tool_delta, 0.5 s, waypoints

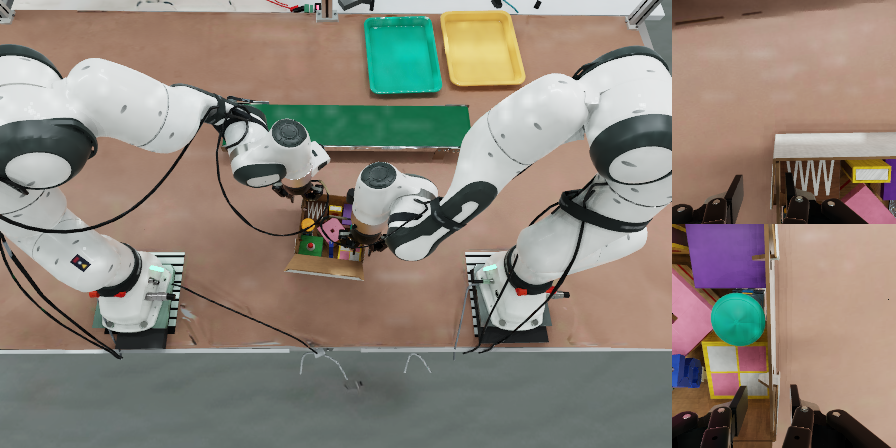R 86 1041 279, -2 98 -18, 99 0 -12, 40. L -90 1034 430, -1 100 1, 99 1 -12, 39. Camera 1124, 1 95 33, 100 -1 0

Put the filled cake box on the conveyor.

R496504506500501500501 L500510512499499500501
